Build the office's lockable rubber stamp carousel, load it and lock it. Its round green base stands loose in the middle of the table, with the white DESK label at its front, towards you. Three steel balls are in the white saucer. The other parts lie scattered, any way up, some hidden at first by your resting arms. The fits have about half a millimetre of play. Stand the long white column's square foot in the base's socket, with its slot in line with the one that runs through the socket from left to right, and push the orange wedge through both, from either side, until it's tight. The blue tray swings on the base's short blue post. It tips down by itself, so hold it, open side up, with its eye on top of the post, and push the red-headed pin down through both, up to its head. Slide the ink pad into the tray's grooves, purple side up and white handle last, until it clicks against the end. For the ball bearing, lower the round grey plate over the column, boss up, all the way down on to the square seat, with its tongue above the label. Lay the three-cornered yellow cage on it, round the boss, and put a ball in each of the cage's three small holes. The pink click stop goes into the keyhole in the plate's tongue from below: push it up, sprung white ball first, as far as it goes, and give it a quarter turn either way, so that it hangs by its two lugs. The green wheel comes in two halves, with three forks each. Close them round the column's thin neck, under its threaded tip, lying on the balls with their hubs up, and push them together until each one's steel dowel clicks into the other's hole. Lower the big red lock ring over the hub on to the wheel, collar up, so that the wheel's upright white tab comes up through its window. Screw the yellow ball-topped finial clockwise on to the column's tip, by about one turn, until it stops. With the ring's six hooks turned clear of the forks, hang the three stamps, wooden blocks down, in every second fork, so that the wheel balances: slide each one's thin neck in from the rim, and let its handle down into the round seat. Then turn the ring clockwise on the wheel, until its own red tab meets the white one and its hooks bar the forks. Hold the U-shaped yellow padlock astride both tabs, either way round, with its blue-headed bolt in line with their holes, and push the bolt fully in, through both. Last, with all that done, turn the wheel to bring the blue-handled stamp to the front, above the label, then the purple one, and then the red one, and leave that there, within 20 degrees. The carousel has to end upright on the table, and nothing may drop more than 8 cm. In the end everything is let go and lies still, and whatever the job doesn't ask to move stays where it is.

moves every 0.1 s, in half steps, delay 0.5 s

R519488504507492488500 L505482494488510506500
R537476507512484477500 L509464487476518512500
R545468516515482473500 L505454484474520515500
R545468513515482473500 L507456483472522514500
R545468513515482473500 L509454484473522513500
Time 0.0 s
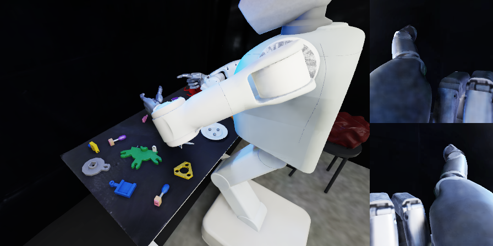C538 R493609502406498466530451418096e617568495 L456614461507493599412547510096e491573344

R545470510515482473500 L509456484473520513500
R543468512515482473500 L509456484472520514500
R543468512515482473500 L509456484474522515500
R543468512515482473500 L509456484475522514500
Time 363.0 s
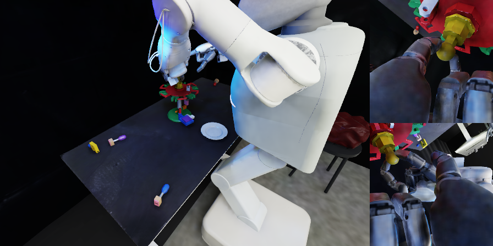C538 R511580466452579463576517437061e614497485 L490596467534586538427499568023e497505370

hold
hold
hold
L500500500500500500514
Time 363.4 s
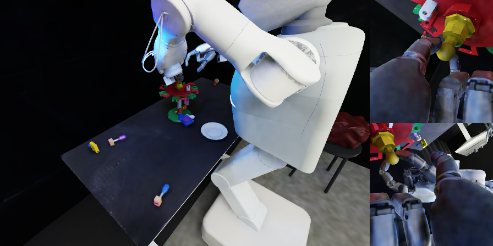C538 R511580466452579463576517437061e614497485 L490596467537586535433499575023e496507370

hold
hold
L500500500500500500489
L500500500500500500487
L500500500500500500494
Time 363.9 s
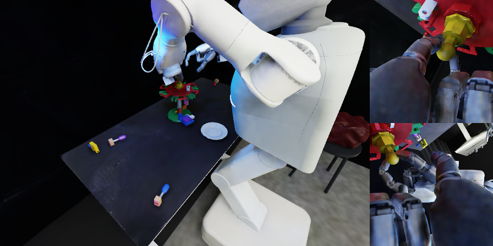C538 R511580466452579463576517437061e614497485 L490596467538586534434499575023e496507370

hold
hold
hold
L500500500500500500519
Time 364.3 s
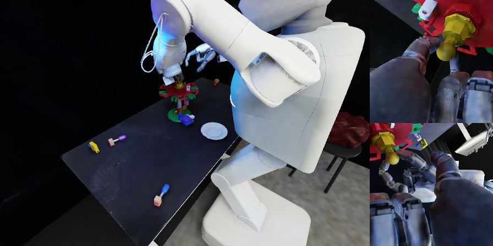C538 R511580466452579463576517437061e614497485 L490596467538586534434499575025e496507370

L500500500500500500519
L500500500500500500509
hold
hold
hold
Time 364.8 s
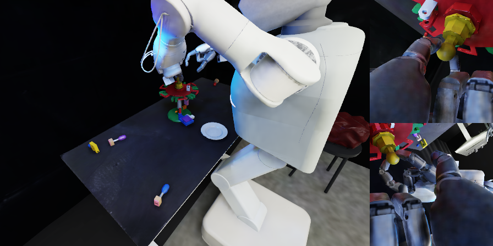C538 R511580466452579463576517437061e614497485 L490596467538586534434499575026e496507370

L492482491
L483464485
L482448477498496503500
L486440468494494505500
L490424456485488511506
L494414444479482515506
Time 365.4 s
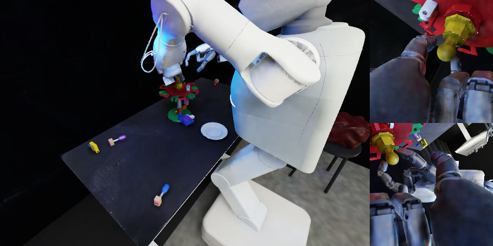C538 R511580466452579463576517437061e614497485 L490595467538586534434499575036e496506369

L495406442480482517506
L497410440480482517500
L498448466488490509500e522478457
L499486492e491504478
